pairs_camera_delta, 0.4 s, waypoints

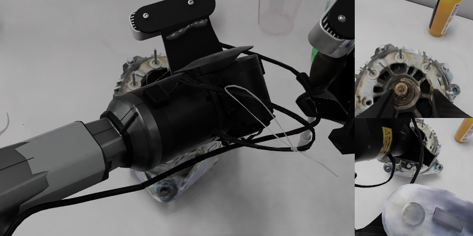R 129 -25 523, -50 12 86, 57 -71 43, 25. L 6 -39 664, -14 -8 99, 94 -32 11, 38. Camera 703, -1 -54 -84

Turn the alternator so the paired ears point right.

R: position x=+0 y=+0 z=+0 grip=-25 | L: position x=+3 y=+7 z=+8 rotation rx=-0.5 ry=-1.3 rz=+4.5 grip=+1
